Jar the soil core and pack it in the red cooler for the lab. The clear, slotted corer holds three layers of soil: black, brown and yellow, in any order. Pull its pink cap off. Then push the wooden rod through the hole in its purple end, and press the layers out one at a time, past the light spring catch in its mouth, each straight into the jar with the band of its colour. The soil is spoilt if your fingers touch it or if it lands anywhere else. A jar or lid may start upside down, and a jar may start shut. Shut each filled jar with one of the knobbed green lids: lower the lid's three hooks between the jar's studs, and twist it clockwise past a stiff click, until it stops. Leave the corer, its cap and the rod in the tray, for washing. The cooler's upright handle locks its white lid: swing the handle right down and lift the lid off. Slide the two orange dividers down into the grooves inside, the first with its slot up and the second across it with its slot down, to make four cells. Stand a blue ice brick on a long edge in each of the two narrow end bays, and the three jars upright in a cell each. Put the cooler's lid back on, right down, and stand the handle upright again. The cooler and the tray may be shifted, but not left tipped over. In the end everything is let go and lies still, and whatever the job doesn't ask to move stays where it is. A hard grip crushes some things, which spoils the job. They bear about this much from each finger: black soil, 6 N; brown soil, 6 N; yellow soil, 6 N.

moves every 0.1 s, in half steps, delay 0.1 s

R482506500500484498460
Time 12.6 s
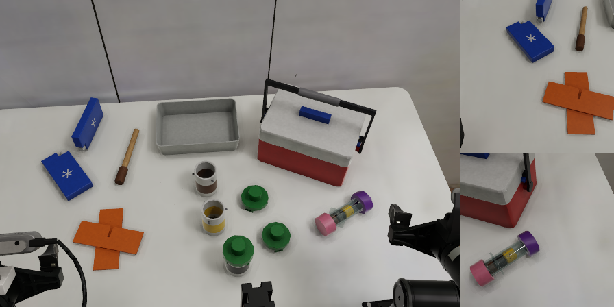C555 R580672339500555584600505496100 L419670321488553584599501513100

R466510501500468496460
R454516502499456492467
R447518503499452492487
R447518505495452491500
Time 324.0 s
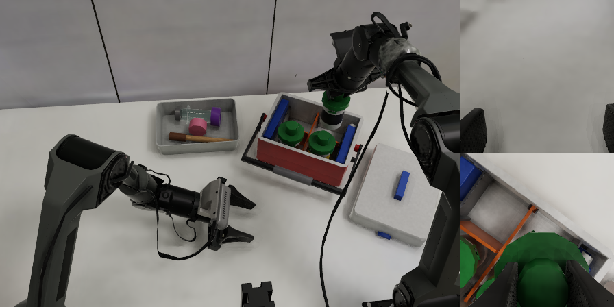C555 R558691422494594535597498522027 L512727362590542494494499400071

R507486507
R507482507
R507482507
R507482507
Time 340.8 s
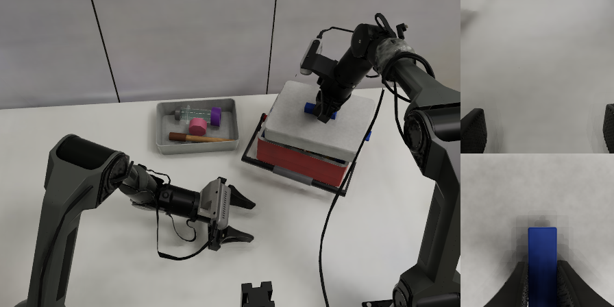C555 R548698416474595514539497592016 L512727362590542494494499400071

R491492513508500505490
R493494513508500505490
R493494511508500505490
R493492509506500503490
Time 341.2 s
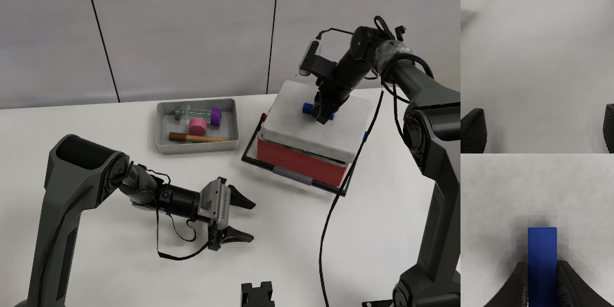C555 R548699417472595516539496592016 L512727362590542494494499400071

R495490508
R495482508506498503490
R495478508506498503490
R495478508506498503490
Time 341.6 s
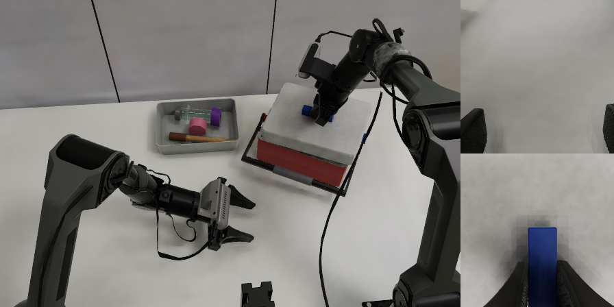C555 R548701417472595515539497592016 L512727362590542494494499400071

R495480508506498503490
R495482508506500503490
R495484506
R496486504
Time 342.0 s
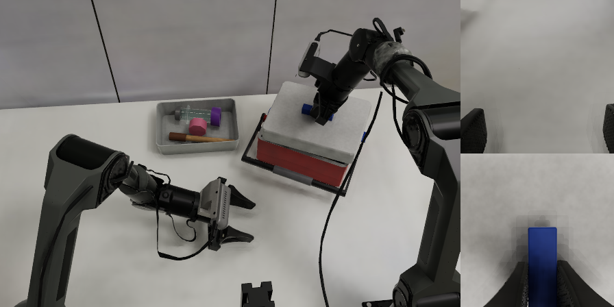C555 R548700417472595516539496592016 L512727362590542494494499400071

R498488504
R498490502
R498494502
hold
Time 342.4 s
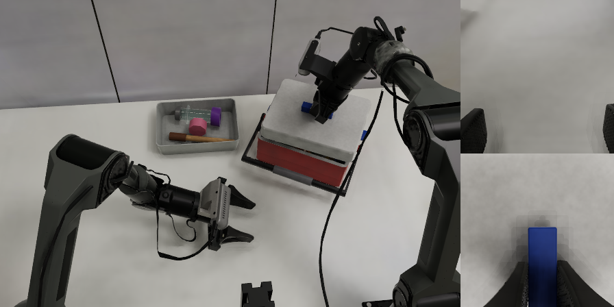C555 R547699418471594517539495592016 L512727362590542494494499400071

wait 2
R498506502
R496510504502498502490
R496512504
R496520500
